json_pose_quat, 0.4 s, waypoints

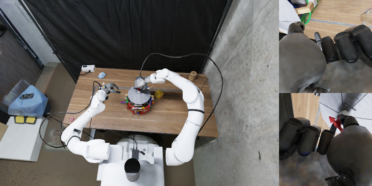R 572 18 274, 36 -9 -93, -30 -95 -3, 13, tips -68 -152 227, -67 -172 228, -31 -138 134, -12 -143 127, 7 -146 125. L 554 197 262, 3 -56 -83, 84 46 -29, 31, tips -53 150 220, -53 191 221, -18 147 127, 0 153 117, 17 159 112. Camera -125 -11 1378, 51 2 -86, 5 -100 1
{"right": {"position": [0.572, 0.018, 0.274], "rotation": [0.015, 0.971, -0.151, 0.186], "gripper": 0.013, "thumb": [-0.068, -0.152, 0.227], "index": [-0.067, -0.172, 0.228], "middle": [-0.031, -0.138, 0.134], "ring": [-0.012, -0.143, 0.127], "little": [0.007, -0.146, 0.125]}, "left": {"position": [0.554, 0.197, 0.262], "rotation": [0.149, 0.453, 0.843, -0.249], "gripper": 0.031, "thumb": [-0.053, 0.150, 0.220], "index": [-0.053, 0.191, 0.221], "middle": [-0.018, 0.147, 0.127], "ring": [0.000, 0.153, 0.117], "little": [0.017, 0.159, 0.112]}}

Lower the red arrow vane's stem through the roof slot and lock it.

{"right": {"position": [0.568, 0.018, 0.274], "rotation": [0.042, 0.943, -0.277, 0.180], "gripper": 0.000, "thumb": [-0.068, -0.151, 0.227], "index": [-0.066, -0.172, 0.228]}, "left": {"gripper": 0.034, "thumb": [-0.052, 0.151, 0.220], "index": [-0.052, 0.189, 0.220]}}
